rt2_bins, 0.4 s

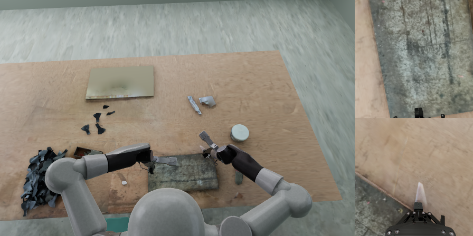R 450 -237 17, 39 26 -88, 54 -84 0, 0. L 364 95 49, 1 -8 -100, -99 11 -2, 0. Camera 80 -37 1216, 46 -3 -89, -7 -100 0

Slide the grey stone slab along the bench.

0 128 128 128 128 128 128 255 82 76 129 113 130 129 255
